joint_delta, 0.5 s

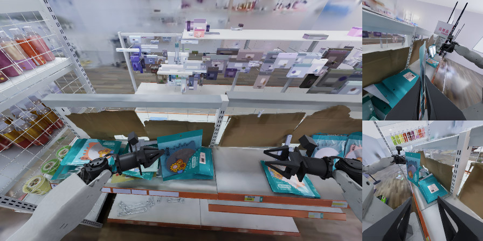R joints 31 -48 -24 126 -50 -28 56, 389 -265 302, 36 90 -22, 88 -41 -22, 55. L joints -17 50 -1 -129 59 24 33, 414 135 299, 39 -92 -10, -86 -40 31, 9. Torso joints -137. Base. Camera 155 59 723, 71 0 -70, 0 -100 0

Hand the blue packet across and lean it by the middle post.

R444447540492520506537501 L628522399502460534522491
